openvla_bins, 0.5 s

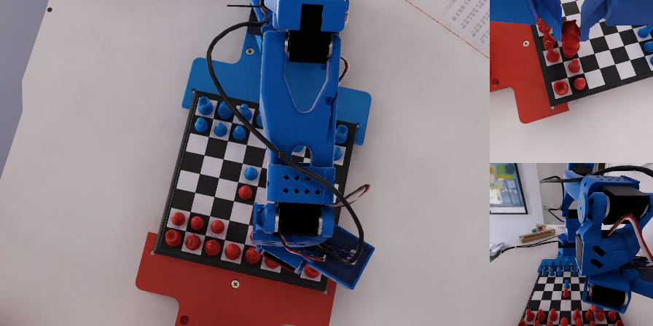R 41 81 639, 1 23 97, 52 -83 19, 12. Camera 701, 0 -23 -97

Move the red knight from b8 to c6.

122 112 142 128 141 184 23
